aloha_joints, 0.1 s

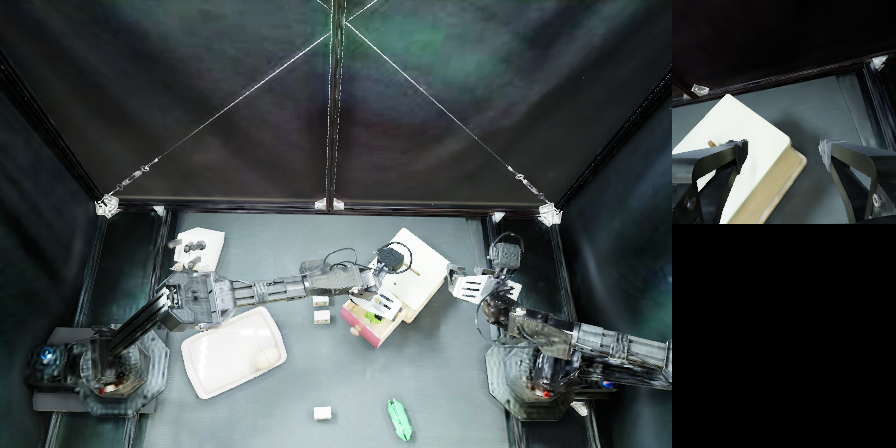R joints -23 -41 63 -55 47 108, 204 -301 166, 74 21 -63, 0 -95 -31, 63. L joints 15 41 -27 -3 56 -38, 139 -115 68, 4 -35 -94, 61 75 -25, 33. Camera -224 14 1255, 44 -2 -90, 1 -100 3
[0.260, 0.707, -0.477, -0.047, 0.976, -0.658, 0.53, -0.395, -0.716, 1.101, -0.961, 0.823, 1.890, 1.00]

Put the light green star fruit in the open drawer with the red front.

[0.253, 0.666, -0.464, -0.033, 0.939, -0.666, 0.00, -0.395, -0.716, 1.101, -0.961, 0.823, 1.890, 1.00]
